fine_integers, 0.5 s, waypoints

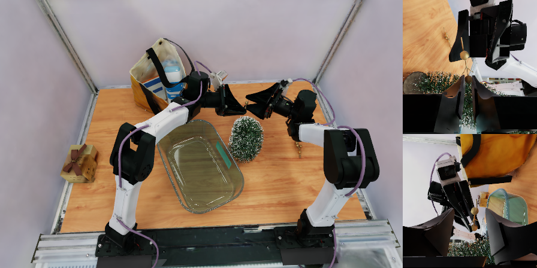R 432 -148 225, 57 82 0, 8 -5 -100, 56. L 401 -117 216, 12 -96 -24, -32 -26 91, 12. Camera -129 38 872, 55 0 -83, -4 -100 -2
43194,-14804,22493,-15416,3987,-5452,5550,40114,-11732,21569,18096,-2106,3378,1158

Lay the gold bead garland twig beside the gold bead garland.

43502,-14626,21607,-15504,3954,-5260,5585,40176,-11768,21539,18092,-2116,3396,0
